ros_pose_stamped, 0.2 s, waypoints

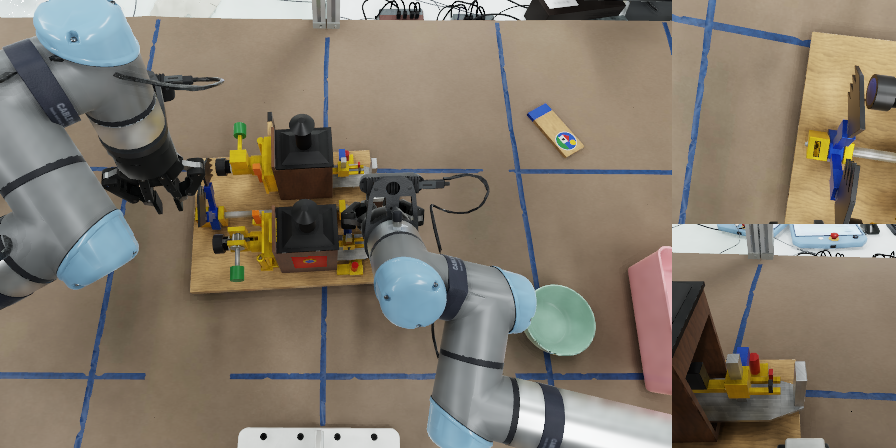R 490 -97 92, 70 3 -72, 4 -100 0, 25. L 447 232 184, -15 8 -99, 19 -98 -11, 27. Camera 187 -18 796, 35 -1 -94, 0 -100 1
right_pose: {position: {x: 0.4903, y: -0.0965, z: 0.0925}, orientation: {x: -0.926, y: -0.019, z: -0.376, w: 0.007}}
right_gripper: {position: 0.0248}
left_pose: {position: {x: 0.4467, y: 0.2320, z: 0.1843}, orientation: {x: -0.992, y: -0.099, z: 0.070, w: 0.047}}
left_gripper: {position: 0.0271}

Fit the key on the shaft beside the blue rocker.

right_pose: {position: {x: 0.4874, y: -0.0943, z: 0.0907}, orientation: {x: -0.929, y: -0.020, z: -0.370, w: 0.007}}
right_gripper: {position: 0.0003}
left_pose: {position: {x: 0.4099, y: 0.3157, z: 0.1862}, orientation: {x: -0.960, y: -0.241, z: -0.009, w: 0.146}}
left_gripper: {position: 0.0340}
